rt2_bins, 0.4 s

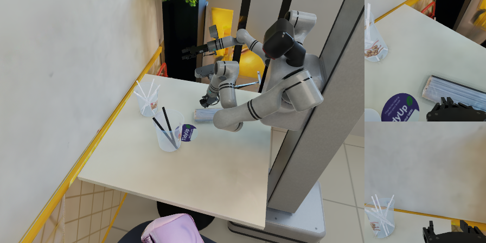R 510 -326 199, 92 26 -30, 27 -96 -1, 64. L 318 -31 115, 23 -33 -92, -78 -63 3, 8. Camera 166 910 963, 20 -67 -71, -96 -28 0

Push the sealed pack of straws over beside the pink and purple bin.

0 128 128 128 128 128 128 0 129 111 124 134 130 125 227
